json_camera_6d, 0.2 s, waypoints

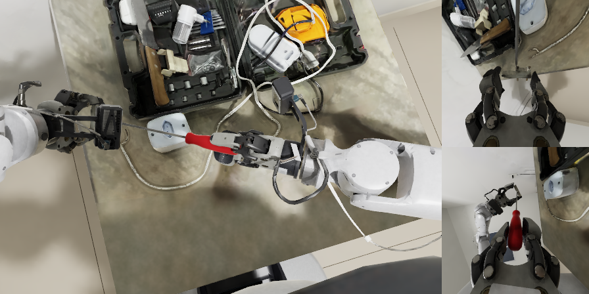R -6 -9 641, -95 -21 22, 15 30 94, 25. L -243 -54 698, 29 -21 93, -12 96 25, 57. Camera 814, 0 -18 -98
{"right": {"position": [-0.006, -0.009, 0.641], "rotation": [0.267, -0.929, 0.254, 0.152, 0.301, 0.941], "gripper": 0.025}, "left": {"position": [-0.243, -0.054, 0.698], "rotation": [0.949, 0.182, -0.259, -0.117, 0.961, 0.249], "gripper": 0.057}}

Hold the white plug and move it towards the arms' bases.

{"right": {"position": [-0.006, -0.007, 0.643], "rotation": [0.192, -0.979, -0.072, 0.224, -0.028, 0.974], "gripper": 0.000}, "left": {"position": [-0.250, -0.054, 0.700], "rotation": [0.954, 0.172, -0.245, -0.110, 0.963, 0.248], "gripper": 0.017}}
